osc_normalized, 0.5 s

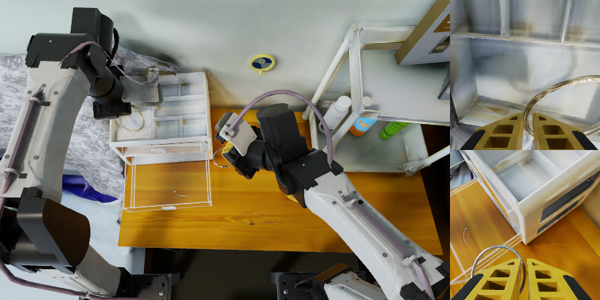R 305 -16 149, 39 61 -69, 84 -55 -1, 4. L 395 219 196, 21 1 -98, -97 -13 -21, 6. Camera 65 -4 776, 35 0 -94, -1 -100 0

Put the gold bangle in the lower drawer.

[-0.230, 0.331, -0.013, -0.082, 0.095, -0.436, 0.98, 0.006, 0.000, 0.009, 0.000, -0.008, 0.000, 0.93]
